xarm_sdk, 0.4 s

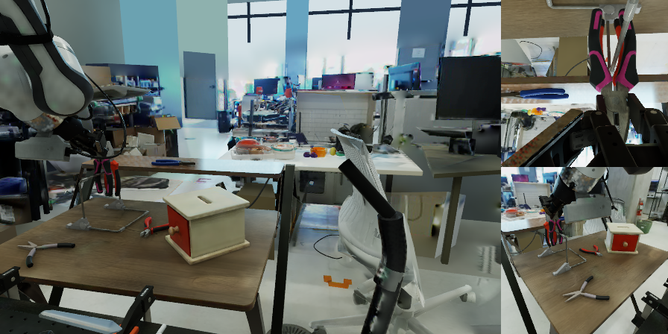R 686 222 191, 77 -3 -64, 1 100 -3, 27. Camera -56 -398 373, 94 25 -25, 26 -97 0
arm.set_servo_cartesian([686.0, 222.4, 191.5, -177.0, 50.4, -178.5])
arm.set_gripper_position(265)

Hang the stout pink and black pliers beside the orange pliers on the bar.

arm.set_servo_cartesian([696.5, 227.5, 169.4, -178.1, 50.8, -179.1])
arm.set_gripper_position(0)
